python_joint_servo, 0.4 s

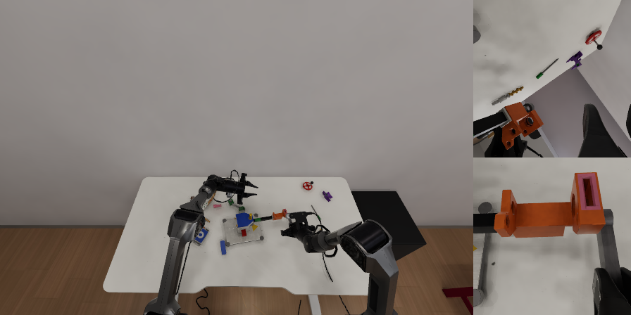R joints 28 116 -38 26 -28 -9, 365 -157 90, 63 12 -76, 16 -99 -2, 10. L joints -13 148 -115 -72 57 -33, 514 8 150, 15 -86 -48, 82 -16 55, 26. Camera -49 76 1019, 67 2 -75, 1 -100 -2
right.servo_j([0.493, 2.020, -0.664, 0.461, -0.488, -0.163])
right.gripper.move(0.010)
left.servo_j([-0.218, 2.576, -2.004, -1.256, 0.988, -0.572])
left.gripper.move(0.026)

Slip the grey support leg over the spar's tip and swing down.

right.servo_j([0.499, 2.030, -0.688, 0.457, -0.469, -0.181])
right.gripper.move(0.000)
